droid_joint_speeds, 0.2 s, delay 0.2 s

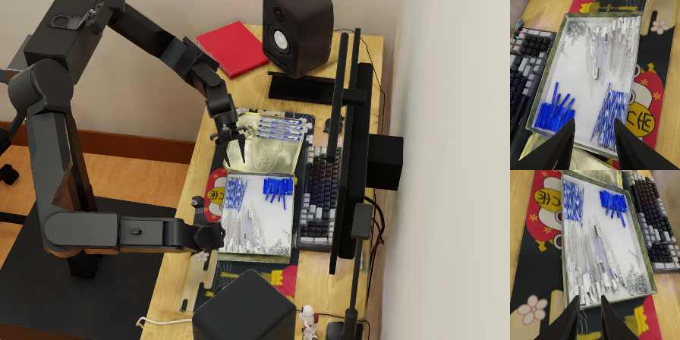R joints -38 52 45 -77 3 56 -18, 456 -278 103, 29 70 -65, 91 0 40, 21. L joints 38 -17 -51 93 32 -21 -60, 452 -37 133, 38 -54 -75, -92 -34 -22, 40. Camera 788 -1496 1726, -13 66 -74, 98 19 0

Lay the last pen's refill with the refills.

[0.00, 0.00, 0.00, 0.00, 0.00, 0.00, 0.00, 0.78, 0.00, 0.00, 0.00, 0.00, 0.00, 0.00, -0.01, 0.60]
